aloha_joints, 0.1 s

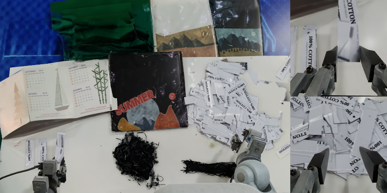R joints -96 66 19 111 50 -27 42, 288 -285 70, 50 -17 -85, -33 -94 -1, 47. L joints 114 -74 -47 -102 -15 14 15, 216 379 63, 65 -2 -76, -4 -100 -1, 30. Camera 102 71 1408, 25 0 -97, -1 -100 0
[1.986, -1.284, -0.828, -1.785, -0.259, 0.239, 0.253, 0.29, -1.677, 1.151, 0.324, 1.934, 0.867, -0.478, 0.724, 0.47]

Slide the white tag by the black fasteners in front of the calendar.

[1.949, -1.287, -0.828, -1.668, -0.308, 0.187, 0.227, 0.26, -1.606, 1.232, 0.358, 1.870, 0.963, -0.421, 0.880, 0.47]
